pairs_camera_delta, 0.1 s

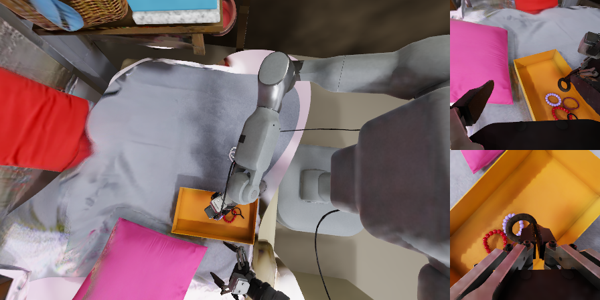R -52 256 784, -34 44 83, -58 -80 18, 7. L -28 367 615, -73 -22 65, 41 -90 16, 100. Camera 915, 0 -21 -98

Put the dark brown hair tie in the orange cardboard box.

R: position x=-7 y=+15 z=+33 rotation rx=+0.7 ry=+0.0 rz=-0.6 grip=-7
